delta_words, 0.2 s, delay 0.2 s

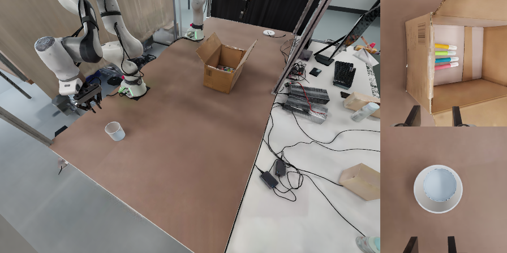R -515 609 553, 1 100 0, -59 0 -81, 33. L 390 464 1357, -25 85 -47, -40 -53 -75, 34. Camera 849, -1 82 58, 100 1 0

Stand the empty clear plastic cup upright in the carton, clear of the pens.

R right 13 down 21 away 3 tipaway 0 open 5 L right 0 open 1
